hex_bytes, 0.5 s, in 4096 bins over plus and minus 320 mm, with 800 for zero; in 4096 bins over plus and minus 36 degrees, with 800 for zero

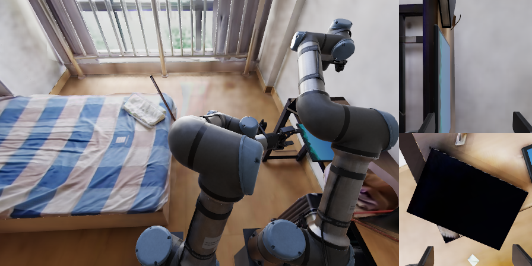R 589 633 848, 0 100 0, -35 0 -94, 88. L 466 707 562, 98 0 20, 0 -100 -1, 88. Camera 769, 1 77 63, 100 -1 0

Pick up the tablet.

8008008008008008000027FC698A15800800800000
